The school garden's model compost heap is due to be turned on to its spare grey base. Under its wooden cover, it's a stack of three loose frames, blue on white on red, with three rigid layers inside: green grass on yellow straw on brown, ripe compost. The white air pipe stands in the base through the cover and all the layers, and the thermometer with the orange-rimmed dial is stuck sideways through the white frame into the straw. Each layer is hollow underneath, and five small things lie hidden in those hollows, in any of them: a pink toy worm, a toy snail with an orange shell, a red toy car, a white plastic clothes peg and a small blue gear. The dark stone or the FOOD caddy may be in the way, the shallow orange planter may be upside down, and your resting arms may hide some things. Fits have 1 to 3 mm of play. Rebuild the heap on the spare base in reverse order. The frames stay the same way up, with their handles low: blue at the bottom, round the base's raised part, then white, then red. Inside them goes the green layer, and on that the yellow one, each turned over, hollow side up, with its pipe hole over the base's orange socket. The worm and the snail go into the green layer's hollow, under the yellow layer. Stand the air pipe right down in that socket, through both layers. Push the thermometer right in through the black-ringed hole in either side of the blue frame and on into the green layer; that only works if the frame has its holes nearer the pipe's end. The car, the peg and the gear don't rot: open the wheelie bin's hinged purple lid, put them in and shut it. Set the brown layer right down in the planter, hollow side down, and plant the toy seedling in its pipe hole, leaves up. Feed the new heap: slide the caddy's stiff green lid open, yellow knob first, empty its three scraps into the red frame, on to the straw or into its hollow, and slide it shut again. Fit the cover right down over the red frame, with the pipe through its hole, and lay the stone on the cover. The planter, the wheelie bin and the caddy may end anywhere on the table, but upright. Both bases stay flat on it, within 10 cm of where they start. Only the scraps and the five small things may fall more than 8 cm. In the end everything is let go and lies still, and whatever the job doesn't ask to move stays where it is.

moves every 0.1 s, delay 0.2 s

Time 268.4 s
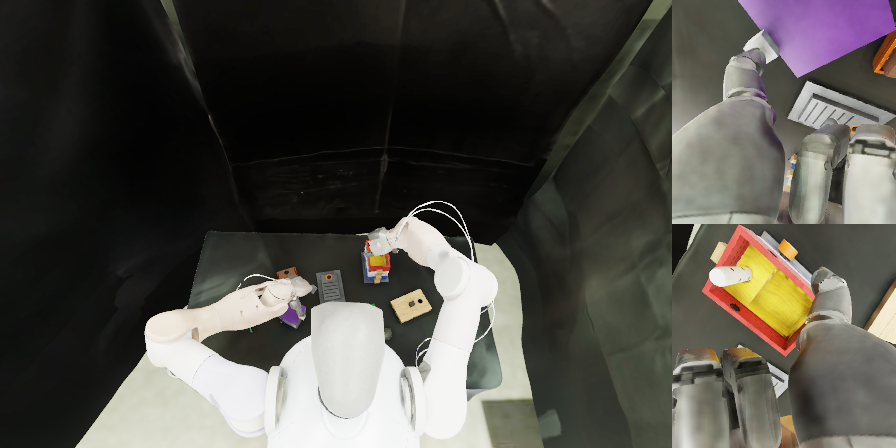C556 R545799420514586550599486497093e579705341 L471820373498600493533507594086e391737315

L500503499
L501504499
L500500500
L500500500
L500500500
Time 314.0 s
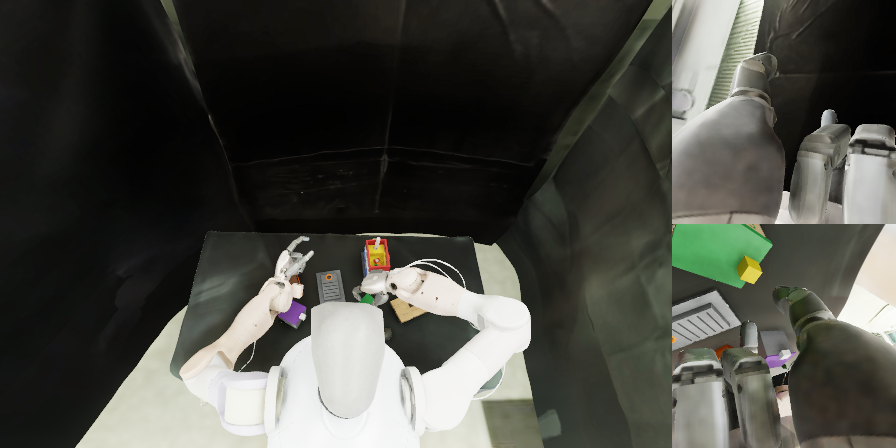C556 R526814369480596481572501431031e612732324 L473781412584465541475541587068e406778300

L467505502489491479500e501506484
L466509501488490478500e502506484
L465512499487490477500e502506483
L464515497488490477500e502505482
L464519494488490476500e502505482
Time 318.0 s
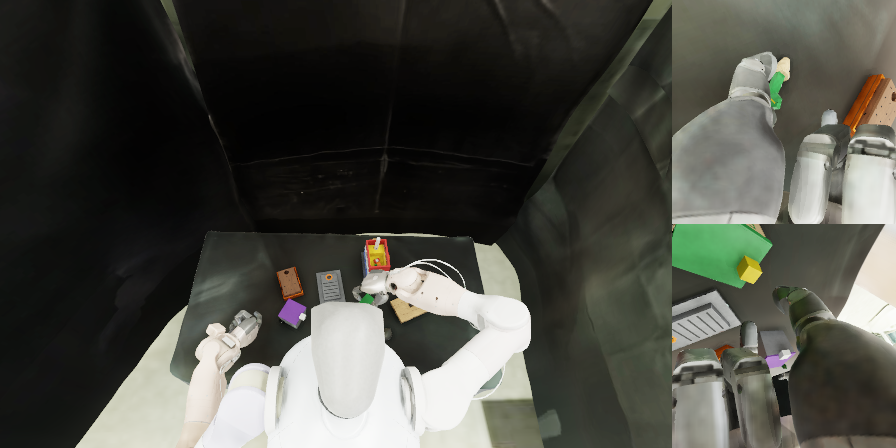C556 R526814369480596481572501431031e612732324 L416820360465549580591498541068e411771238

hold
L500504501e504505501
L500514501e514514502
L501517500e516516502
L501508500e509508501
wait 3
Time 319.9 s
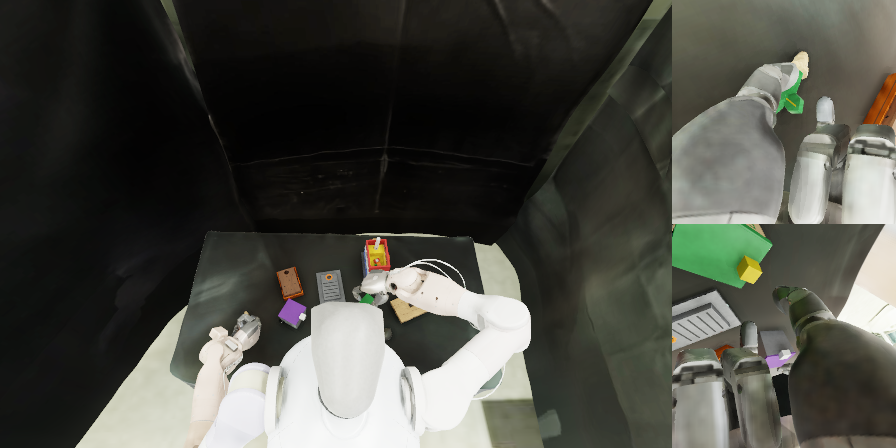C556 R526814369480596481572501431031e612732324 L416829359465549580591498542032e413774239

L501504500
L500504500
L500505500
L500505500
L500505500
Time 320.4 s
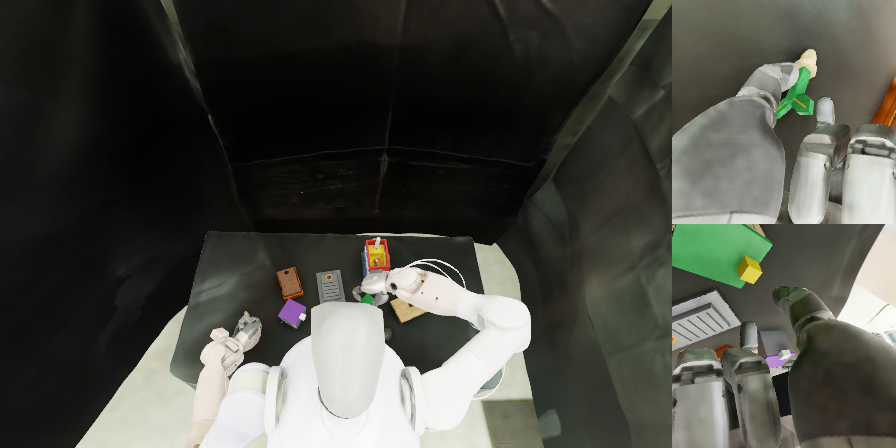C556 R526814369480596481572501431031e612732324 L416832359465549580591498542032e414775240

L501504500
L501503500
L500504501
L500504501
L500503500
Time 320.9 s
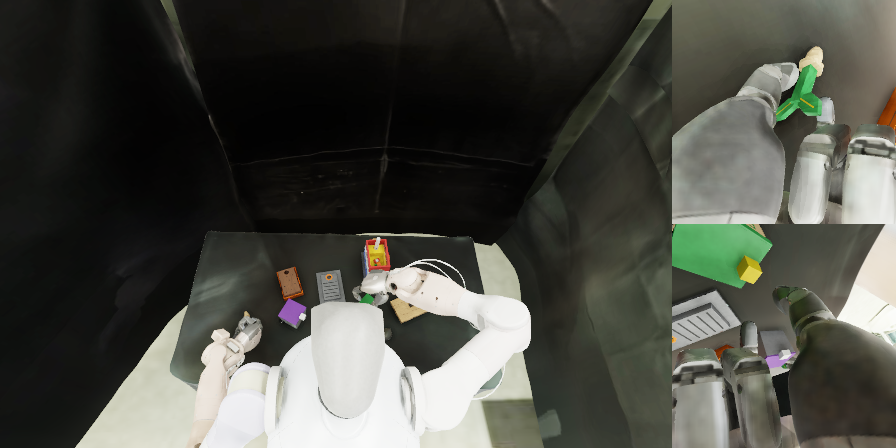C556 R526814369480596481572501431031e612732324 L416835359465549580591498542032e414776240

L500504500
L500504500
L501503500500500499494
L501502500500500499494
L501501500500500500491
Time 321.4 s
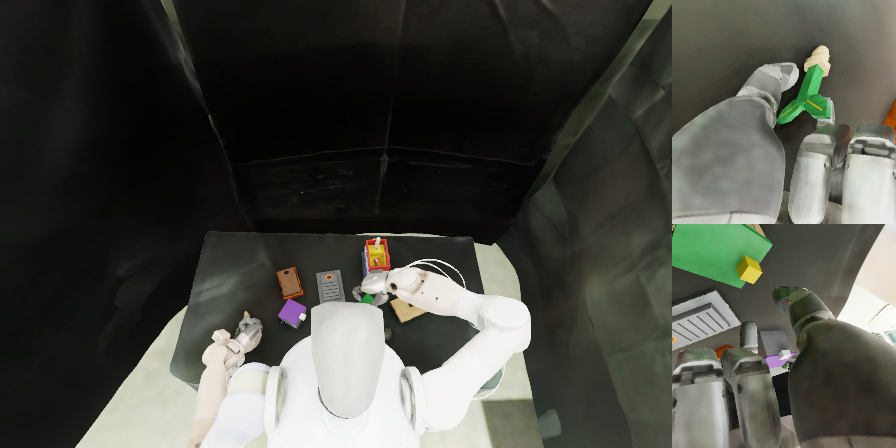C556 R526814369480596481572501431031e612732324 L416837359465549580591497542031e414776241

L501502500500500500493
L500503501500500500492
L500502501500500500494
L500501500500500500485
L500501500500500500488
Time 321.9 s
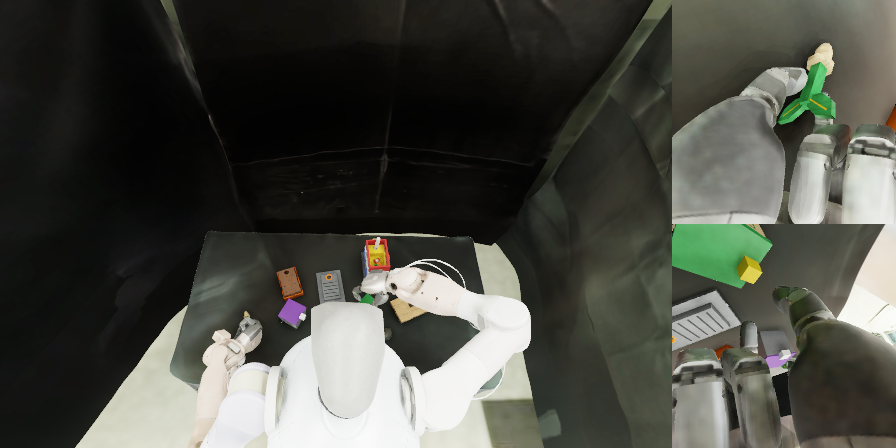C556 R526814369480596481572501431031e612732324 L417838360465550580591497542013e415777241

L500500500500500500495
L500500500500500500495
L500500500500500500495
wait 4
L500499500
L500498500
L500497500
L500496500
L500495500
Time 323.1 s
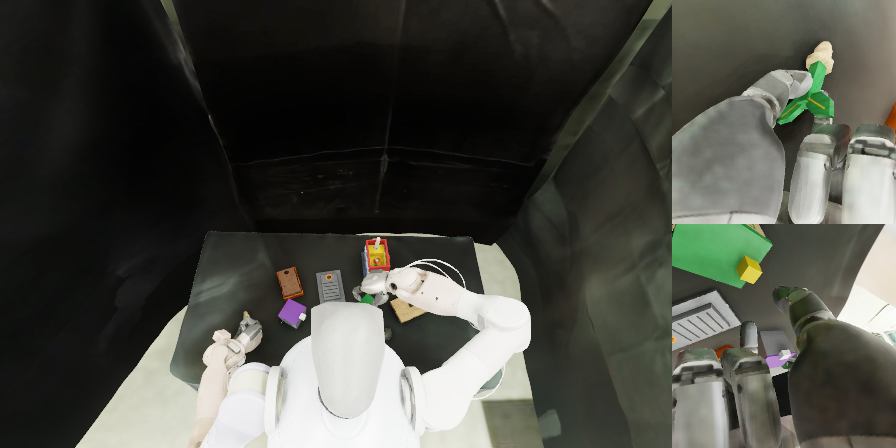C556 R526814369480596481572501431031e612732324 L417837360465550580591497541009e414776241

L499493500
L499496499
hold
hold
hold
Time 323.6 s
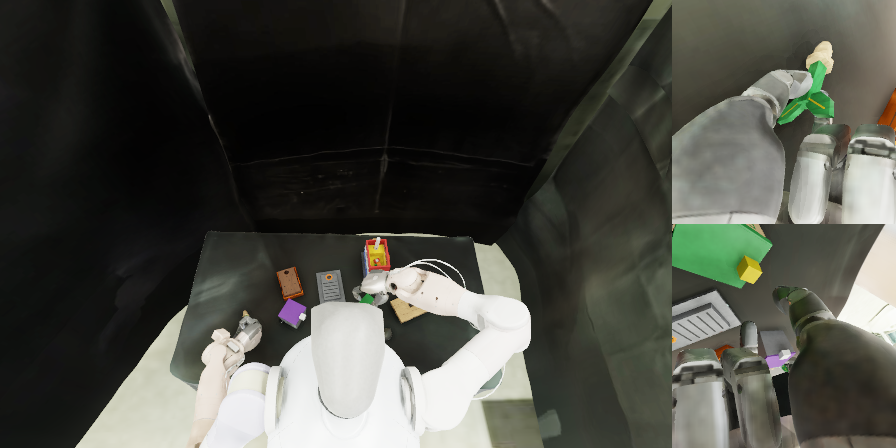C556 R526814369480596481572501431031e612732324 L417835359465550580591497541009e414776241

hold
L499499501e500500500
L497498502501500503495e499500501
L495497504501501507495e497499502
L493496506502502510495e496499503
L490494508503503513495e495499504
L488491511504503515495e494499505
L487487513505503517495e493498506
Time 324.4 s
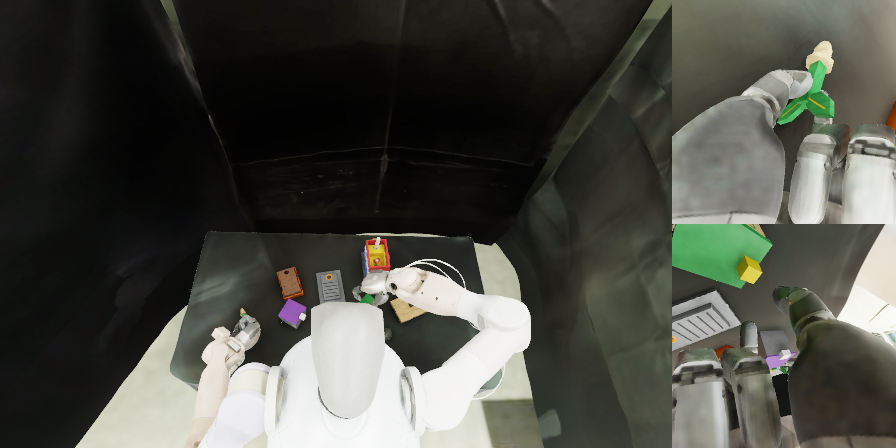C556 R526814369480596481572501431031e612732324 L413833362461541582592510539009e412775242

L487484514506504519495e492498506
L488481516507506521495e491498507
L489477518508506523495e490497507
L491472519509507524495e490497508
L495469519510508524495e490497508
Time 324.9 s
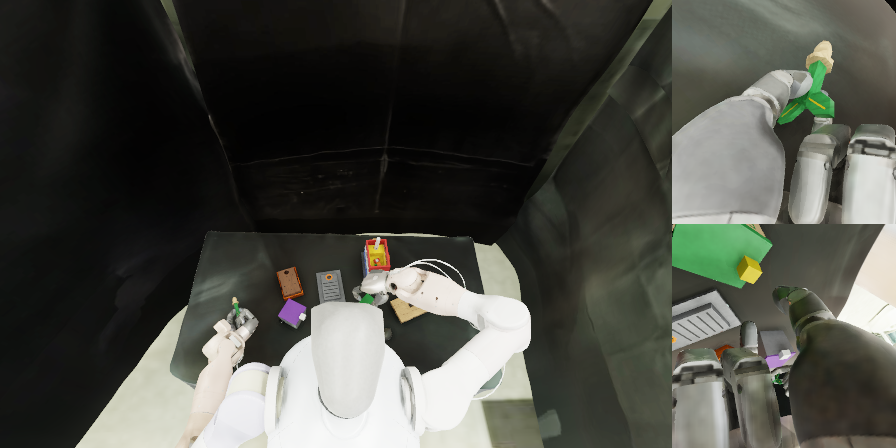C556 R526814369480596481572501431031e612732324 L406824370457513589585539535009e408774245

L499467520511509525495e490496508
L504465520511510525495e490496509
L508463518512511526495e490495508
L513463516512512525495e490495508
L518465514512513524495e490495508
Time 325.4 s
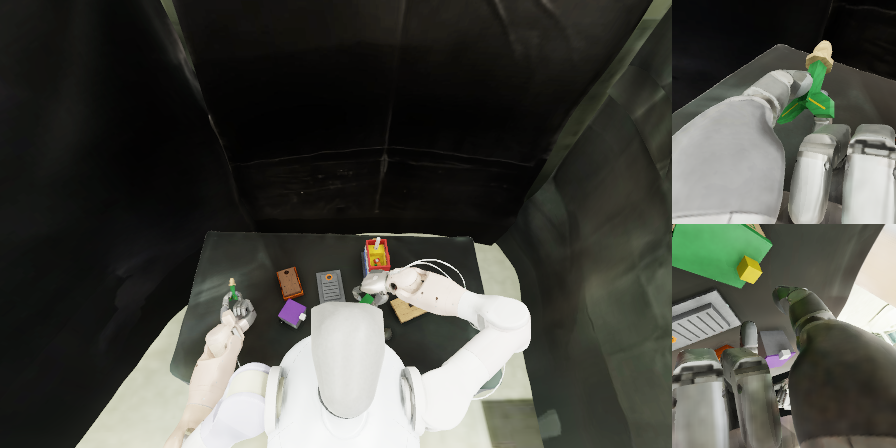C556 R526814369480596481572501431031e612732324 L406806381477475594565568534009e403772250

L521468512512513524495e491495508
L523471510511513523495e491495508
L525473507511513522495e492495508
L527477504510513520495e493495507
L526482502508512519495e493495506
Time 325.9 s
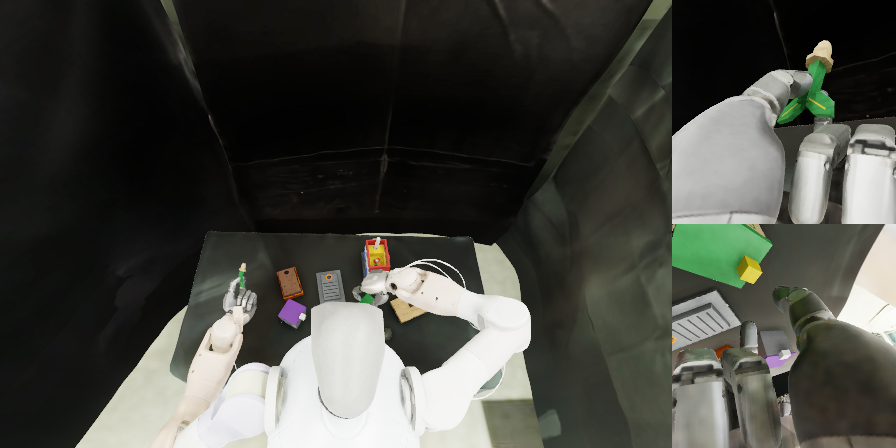C556 R526814369480596481572501431031e612732324 L417788386516452586540583539009e399769254

L525485501508511517495e494496506
L523489500507510515495e495496506
L519492499505509513495e495497504
L515494498504507510495e497497503
L511496499503505507495e497498502
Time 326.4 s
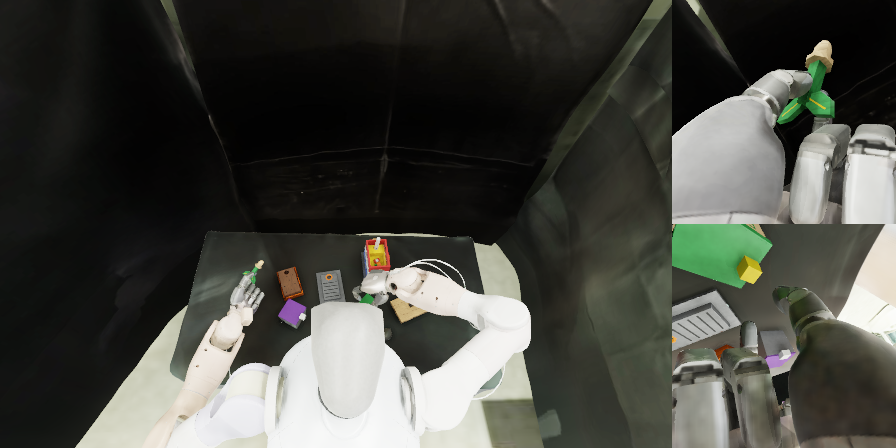C556 R526814369480596481572501431031e612732324 L430781386547450572522586545009e396767257

L506498499501503504495e498499502
L502500500e499500501
L501500500
hold
hold
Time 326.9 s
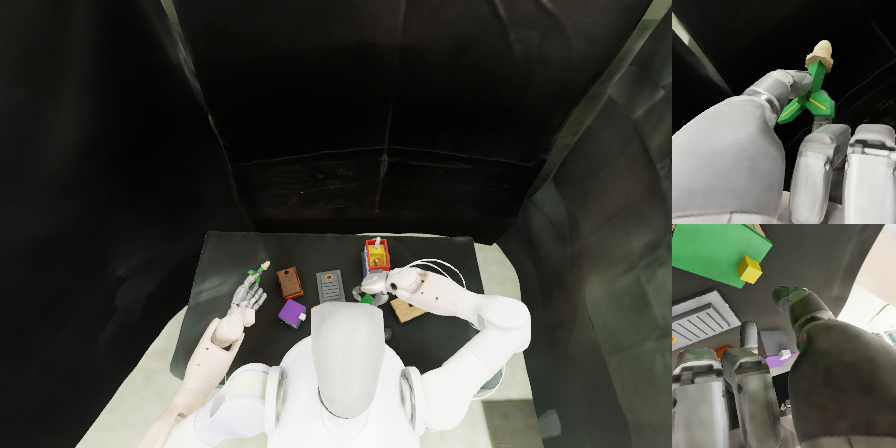C556 R526814369480596481572501431031e612732324 L433780386554451568519586547009e395767258

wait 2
L500501501e500501501
L502501502502501502495e500502503
L505500503503502505495e500503505
L507499505504502507495e500504507
L509500507506502509495e500505510
L511500509508503511495e500506513
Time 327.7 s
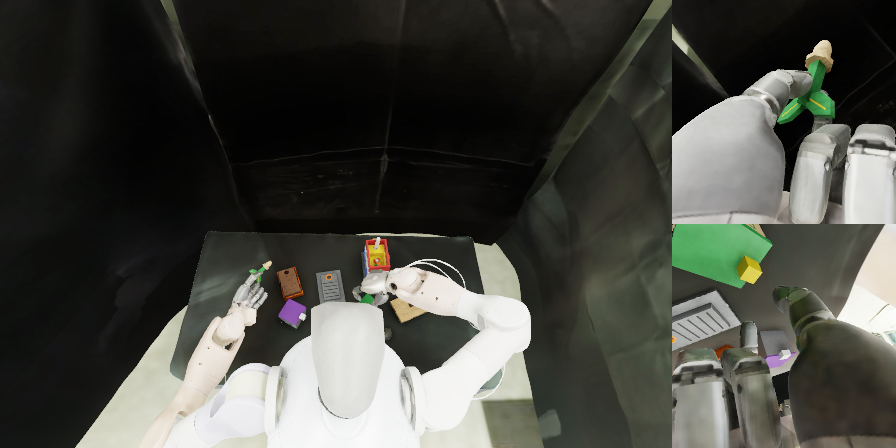C556 R526814369480596481572501431031e612732324 L435780387559452565514586550008e395768260

L514500510508505512495e500506515
L517500510509505514495e500506517
L519500510510506516495e500506518
L522501510511507517495e500505520
L524503510512508519495e500504523
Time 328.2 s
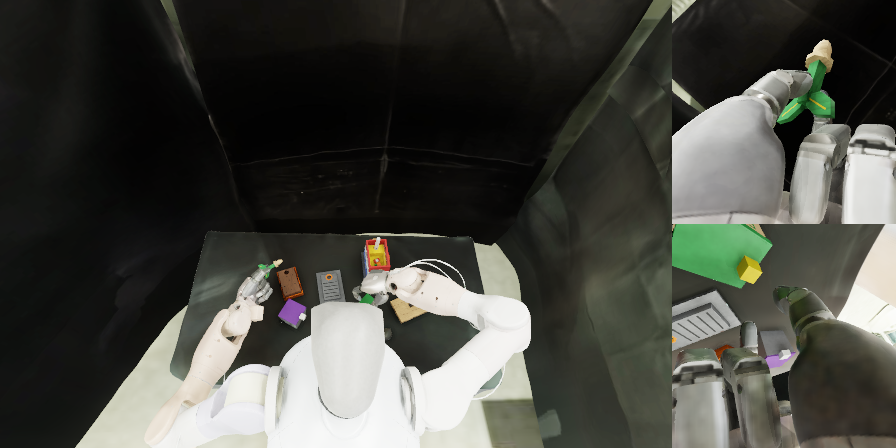C556 R526814369480596481572501431031e612732324 L444781392576460551498577563008e395771268

L526504510513509521495e500504524
L527505509513510521495e500502525
L527508508513511522495e500501526
L526511508513512524495e500499527
L525513507513513524495e500498527
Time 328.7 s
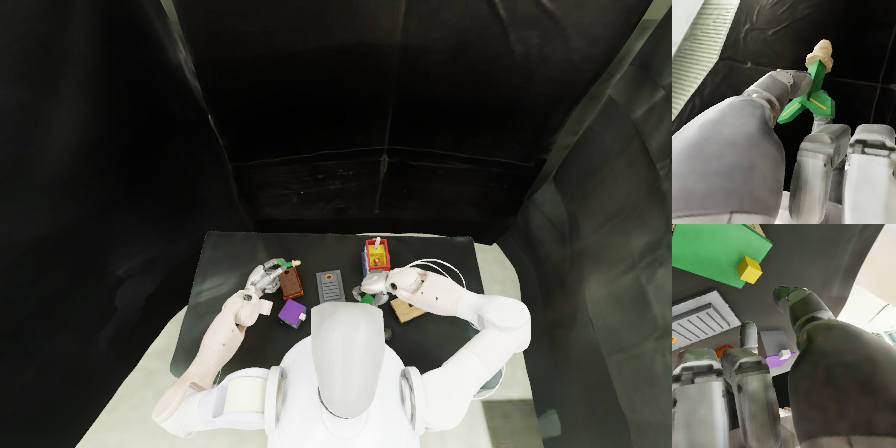C556 R526814369480596481572501431031e612732324 L458784396594484528485555582008e396772281

L523516507513513525495e500496527
L519519506512513526495e500494527
L514520506511513526495e500492526
L509522507511513527495e500491525
L503522507510513527495e501490524
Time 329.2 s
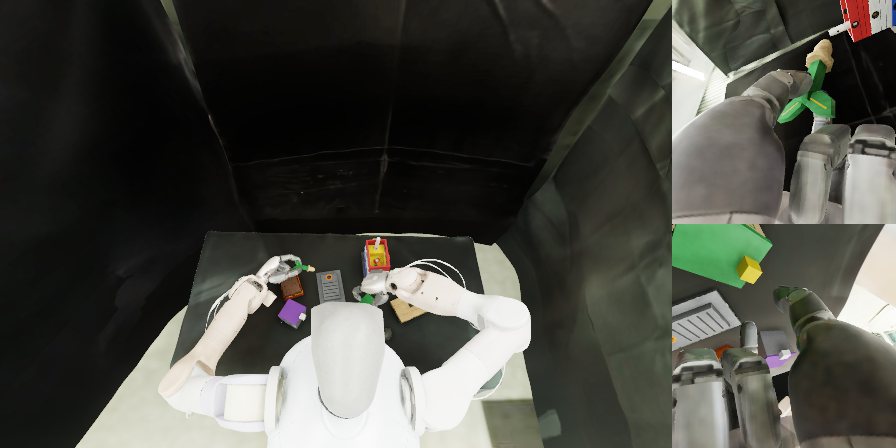C556 R526814369480596481572501431031e612732324 L470795398596527505488526596008e396770295

L497522508509513526495e500489523
L492522509508512526495e500488522
L487520510507510525495e500488519
L483518510507509524495e500487517
L480516511506509523495e500487516
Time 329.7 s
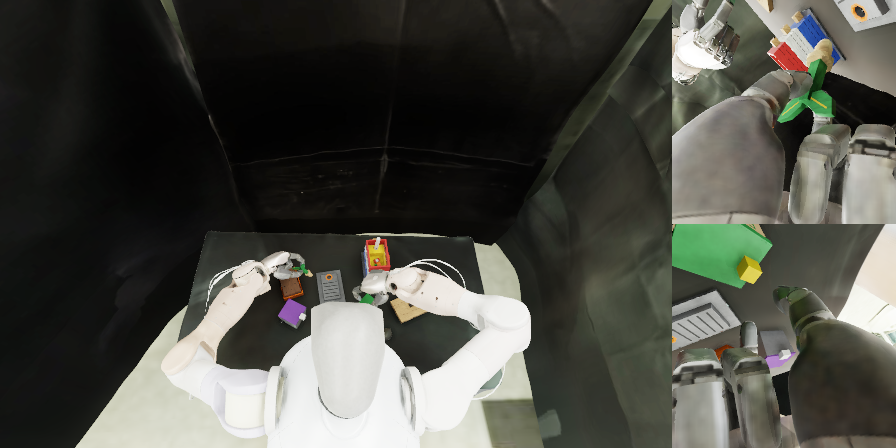C556 R526814369480596481572501431031e612732324 L468808403571570494502506600008e397764306

L478513511504507521495e501488514
L477509511504506519495e500489512
L478507510503505517495e500490510
L480505508502504515495e500491508
L484503507502503511495e500493506
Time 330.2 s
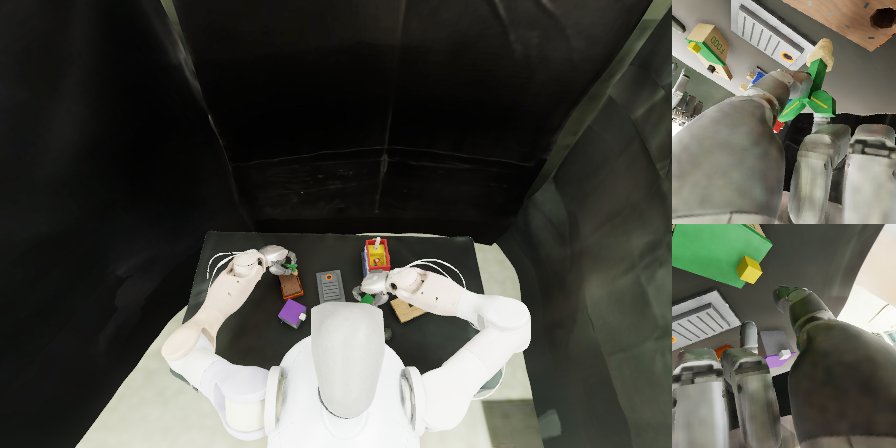C556 R526814369480596481572501431031e612732324 L456815408538592495514499599008e397758313

L488501505502502508495e500495504
L493500503501501505495e500497502
L498500501e500499501
hold
hold
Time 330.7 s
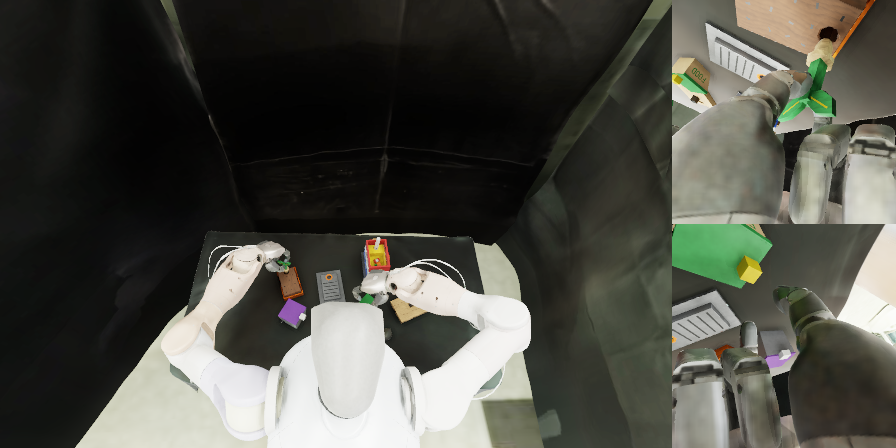C556 R526814369480596481572501431031e612732324 L450816411526597497518498598008e397756315

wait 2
L500502500501500500495
L500503500502501500495
L500504499
L500504499
L500504500
L501504500
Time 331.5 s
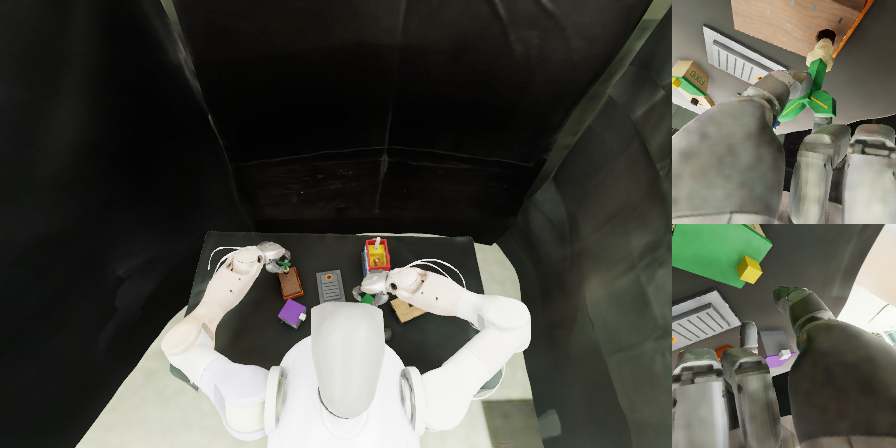C556 R526814369480596481572501431031e612732324 L450818411525597499518497598008e397756315

L501504499
L500504499
L500504500
L501504500
L501504499
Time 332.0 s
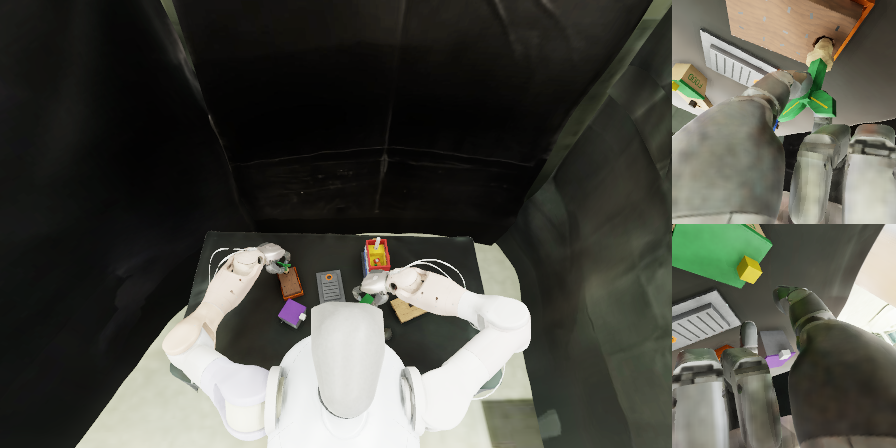C556 R526814369480596481572501431031e612732324 L450820411525597499518497598008e398757315

L500503499
L500503499
L501504500
L501505500
L501504499
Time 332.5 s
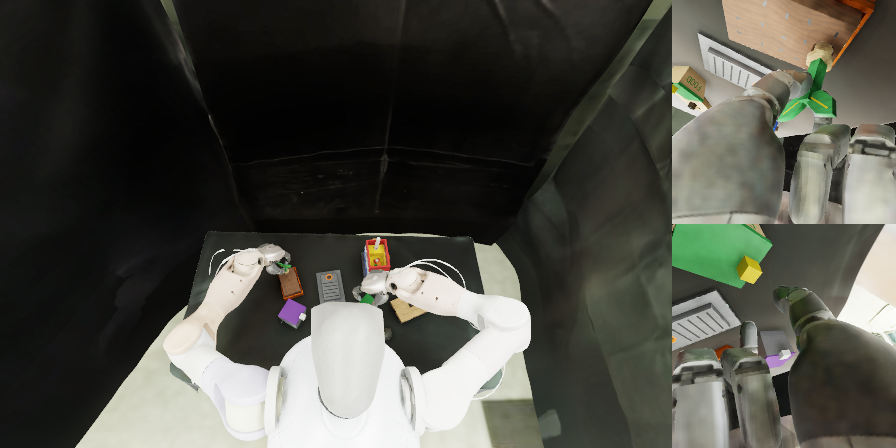C556 R526814369480596481572501431031e612732324 L450822411525597499518497598008e398757315

L500503499
L500503500
L500504500
L501505499
L501505499
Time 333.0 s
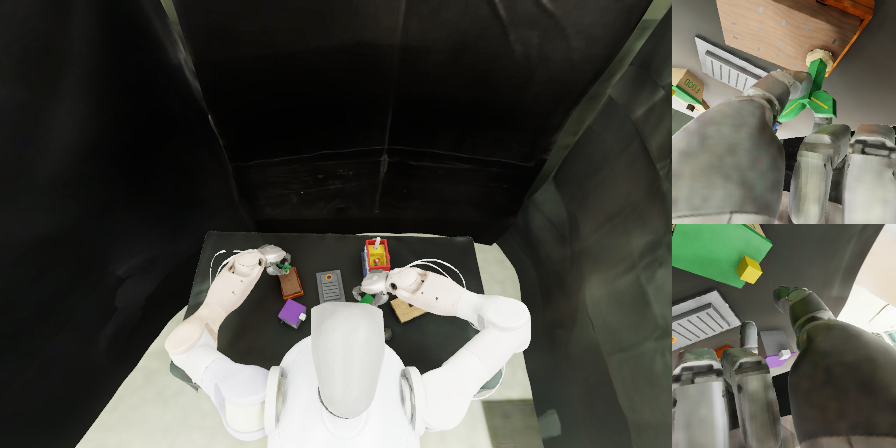C556 R526814369480596481572501431031e612732324 L450823411525597499518497598008e399758316

L500500500
L500500500
hold
L500500499
L500499499
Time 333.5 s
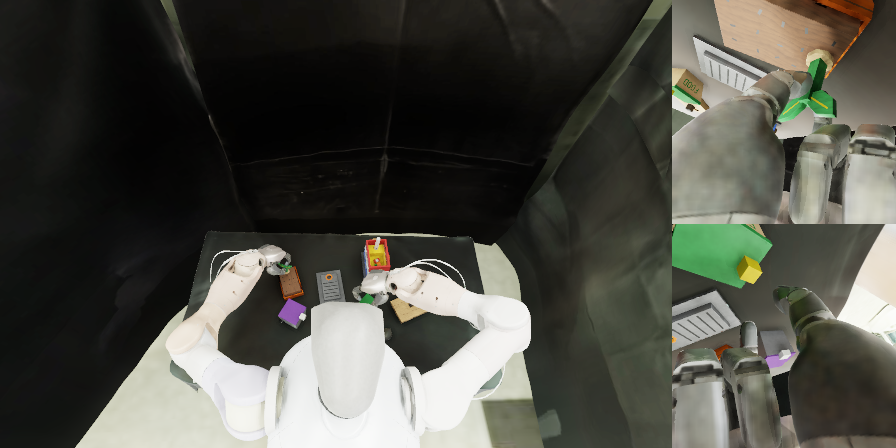C556 R526814369480596481572501431031e612732324 L450823411526597499518496598008e399758316

hold
hold
L499500499501500500514
L499500499501500500508
L498499500500500500512
L497498500500500500507
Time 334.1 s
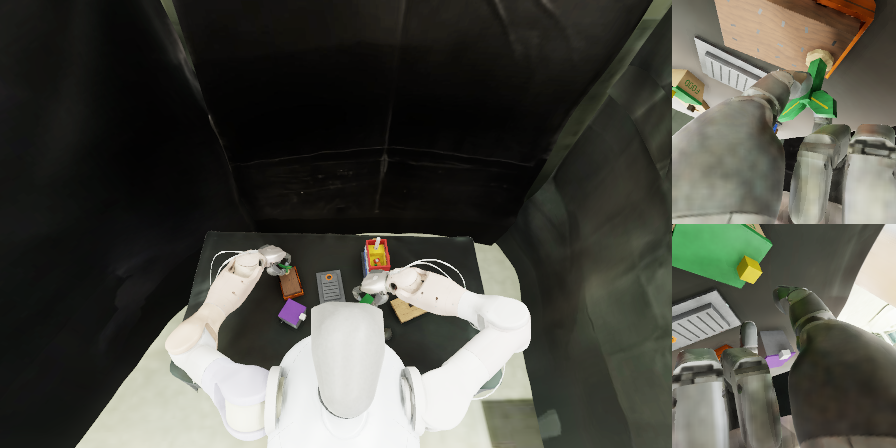C556 R526814369480596481572501431031e612732324 L450824411526597499519496598013e399758316

L498498500500500500512
L498499500500500500509
L499496500500500499505
L500493500
L500489500
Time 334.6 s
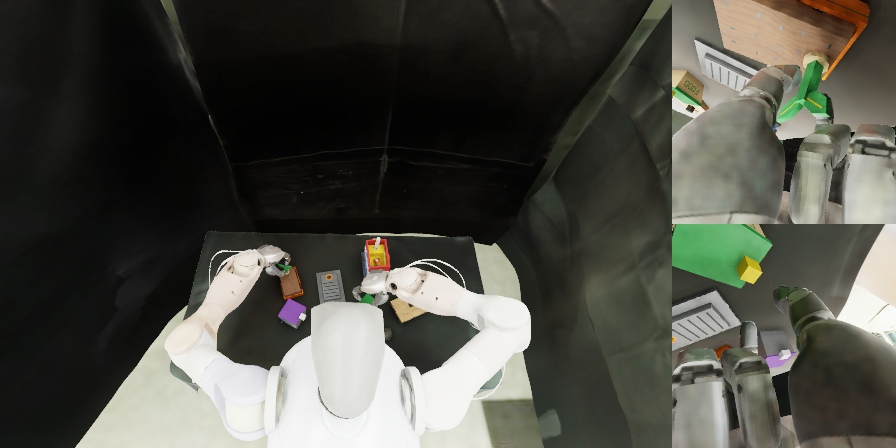C556 R526814369480596481572501431031e612732324 L449823411525597498518497598025e398757315

L500487500
L500482501
L500478501
L499473501501500500540
L499471500501500500540
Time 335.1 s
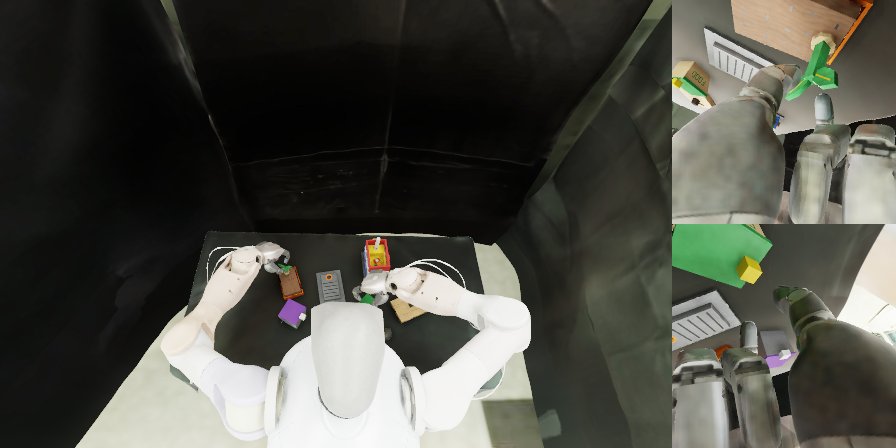C556 R526814369480596481572501431031e612732324 L449815411526597498518497598025e396755315

L499470500501500500540
L499469501500500500531
L500469501500500500516
L500469501501500500505
L499469501
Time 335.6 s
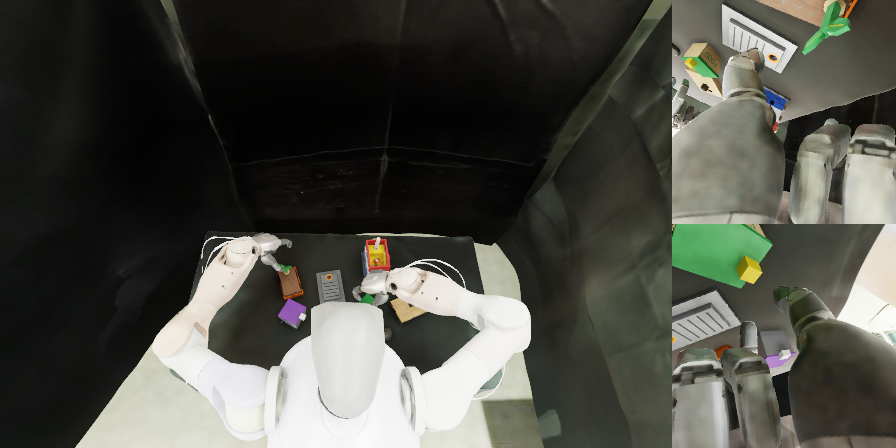C556 R526814369480596481572501431031e612732324 L449799411526597498519497598091e394750314

L499469501
L500482500
L500495500
hold
hold
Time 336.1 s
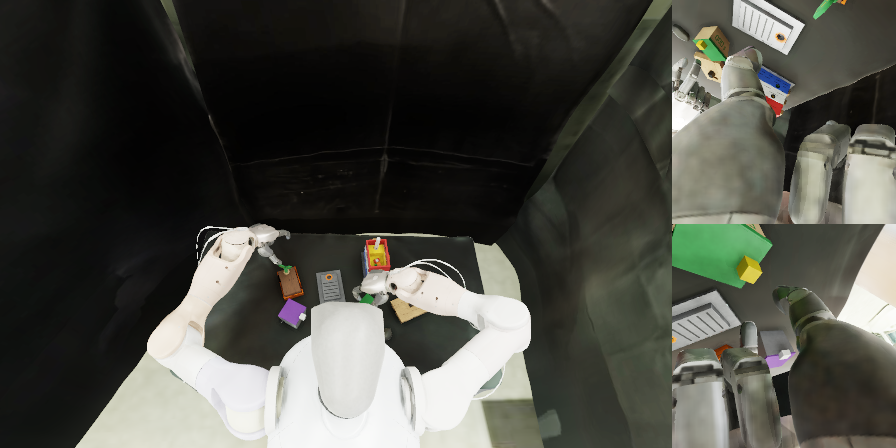C556 R526814369480596481572501431031e613733323 L449787411526597499519496598092e393746314

R505497501500501498500e503501496
R517491502501503493500e511504486
R528488504503506489500e517506479
R525489505503506491500e513504482
R511495502501503496500e505502492
R502500500
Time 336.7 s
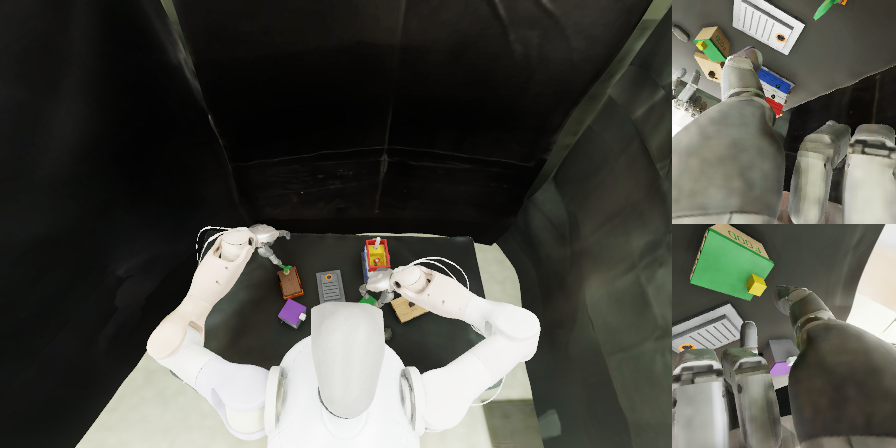C556 R535810370491598484567494426031e617734318 L449788411526597499519496598092e393746314

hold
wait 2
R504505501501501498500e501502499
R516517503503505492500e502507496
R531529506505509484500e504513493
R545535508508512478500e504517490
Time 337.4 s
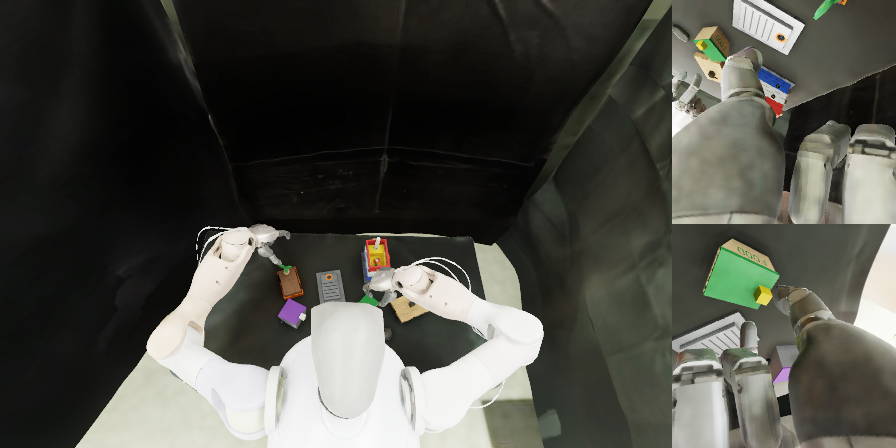C556 R539813371497599486563492423031e618736315 L449788411526597499519496598092e393746314

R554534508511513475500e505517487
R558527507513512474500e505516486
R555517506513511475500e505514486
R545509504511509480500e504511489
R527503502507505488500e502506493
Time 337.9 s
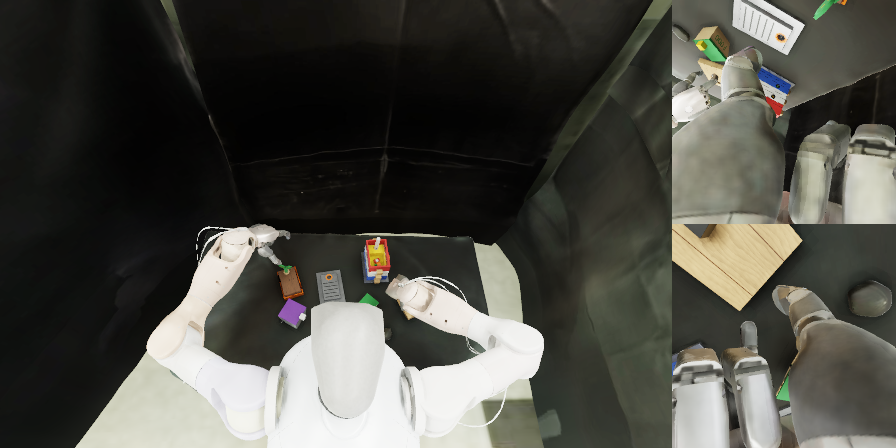C556 R567828375541591502538485409031e620743310 L449788411526597499519496598092e393746314

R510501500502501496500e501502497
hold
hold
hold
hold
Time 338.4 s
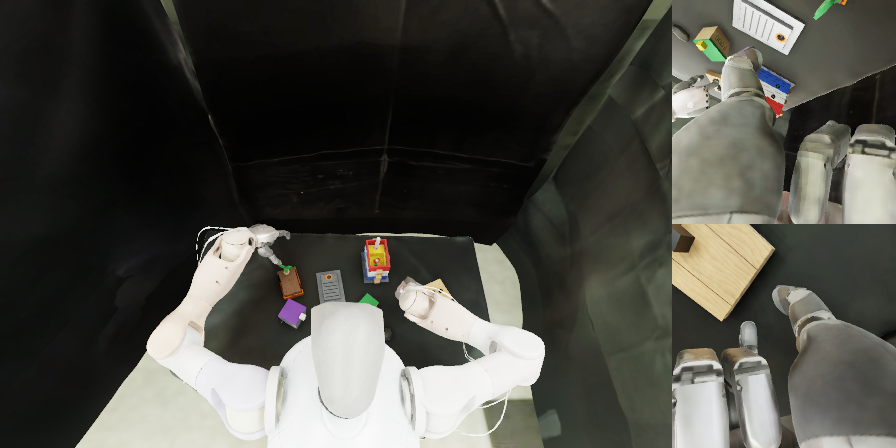C556 R574829375551586505533486407031e621745307 L449788411526597499519496598092e393746314

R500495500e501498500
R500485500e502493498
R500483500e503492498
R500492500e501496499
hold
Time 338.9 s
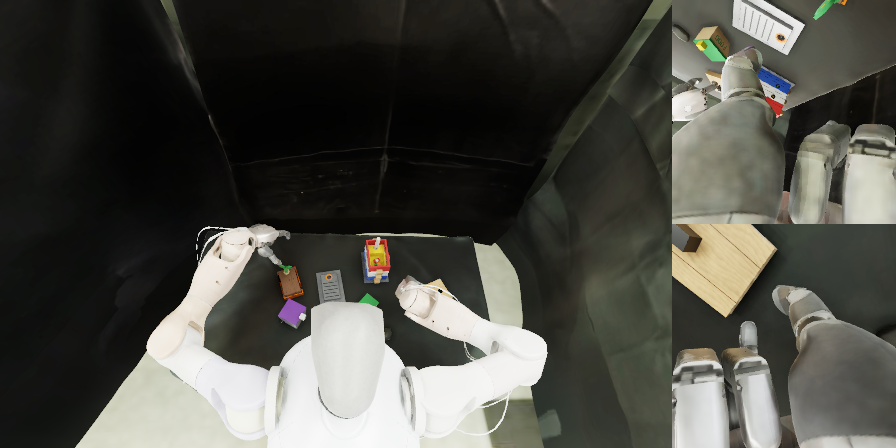C556 R574824375551586505533486407031e621744307 L449788411526597499519496598092e393746314

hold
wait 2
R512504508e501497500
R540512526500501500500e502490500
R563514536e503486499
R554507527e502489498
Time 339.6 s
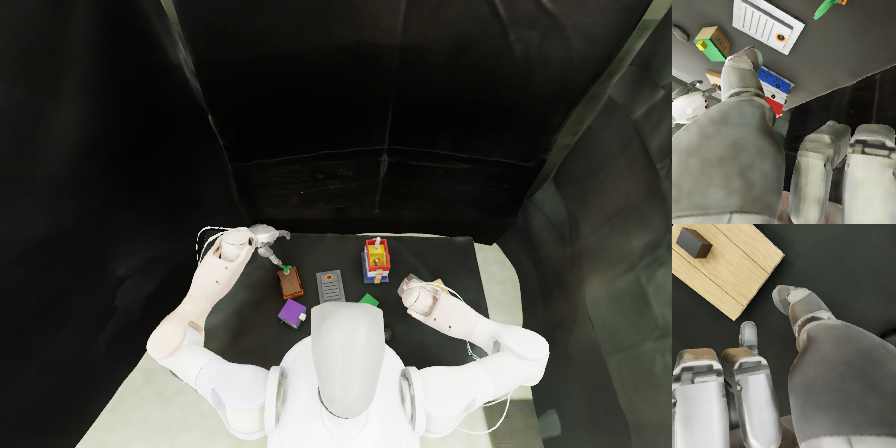C556 R582827380550586504532486406031e622742307 L449788411526597499519496598092e393746314

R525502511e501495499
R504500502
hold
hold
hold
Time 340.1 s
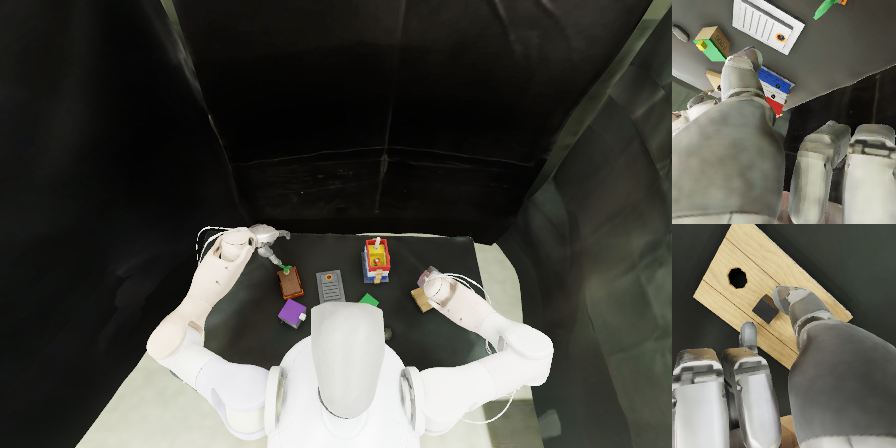C556 R596829386551586504532486406031e623739306 L449788411526597499519496598092e393746314

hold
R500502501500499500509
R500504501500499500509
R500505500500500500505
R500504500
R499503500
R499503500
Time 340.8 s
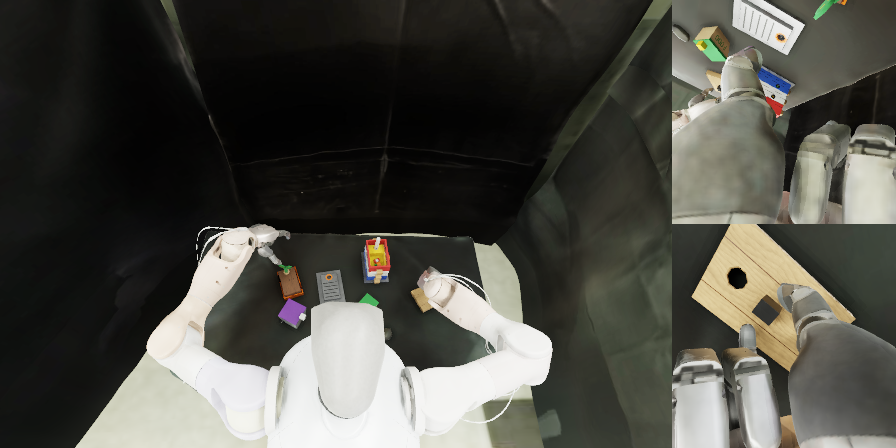C556 R597831386551586505532486406039e622739307 L449788411526597499519496598092e393746314

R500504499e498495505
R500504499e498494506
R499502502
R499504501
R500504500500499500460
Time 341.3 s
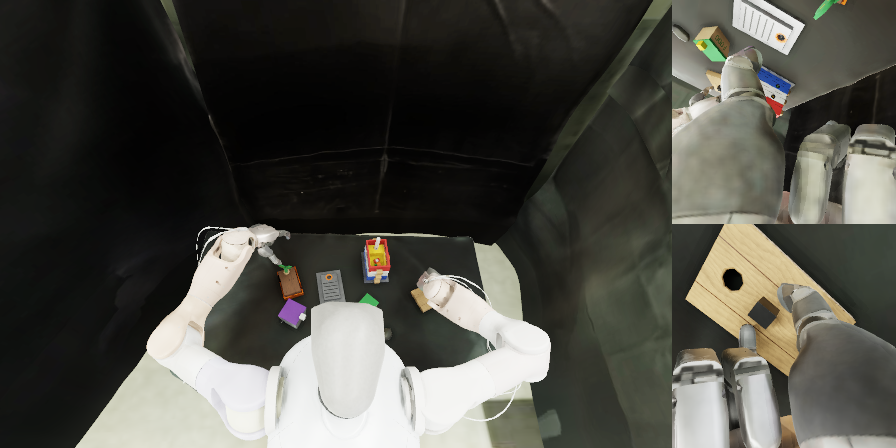C556 R596832386551586505532486406039e622738309 L449788411526597499519496598092e393746314

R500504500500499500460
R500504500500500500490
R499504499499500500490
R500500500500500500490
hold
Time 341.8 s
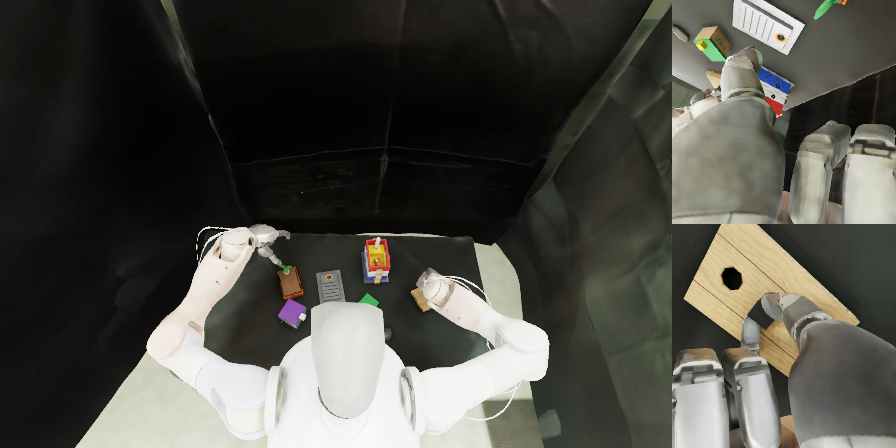C556 R596833387551586506533487406013e621738309 L449788411526597499519496598092e393746314

hold
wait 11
R500498500
R500497500
R501495500
R501493500
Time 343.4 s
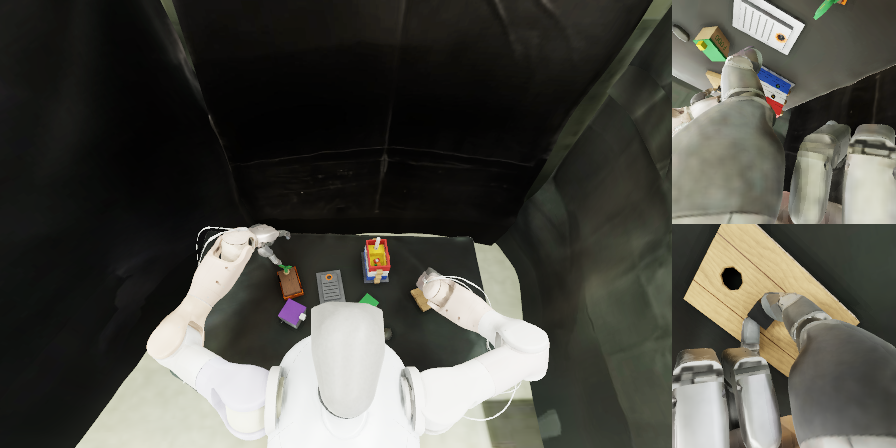C556 R596833387551586506533487406013e622738309 L449788411526597499519496598093e393746314

R501491500
R500489500
R500483500e502490498
R501479501e503488496
R501487501
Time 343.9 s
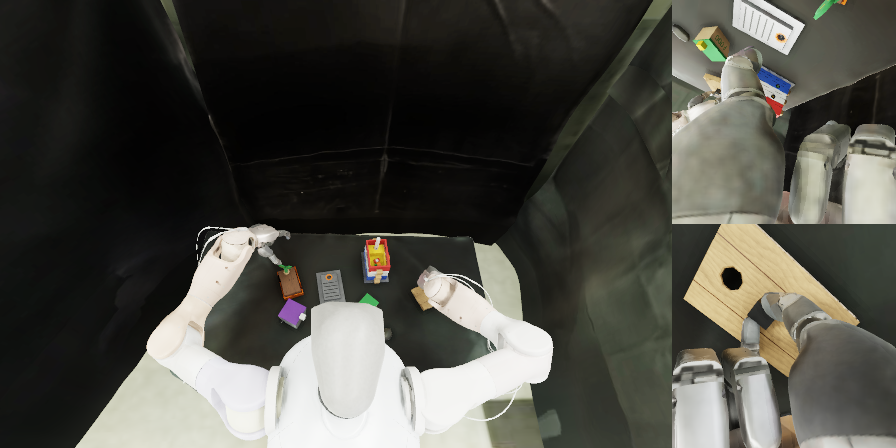C556 R596827386551586506533487407013e622736307 L449788411526597499519496598093e393746314

R501497500
hold
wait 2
R496496503500498501490e499498502
R483485512500494504490e497492507
R467470523500488508490e493484513
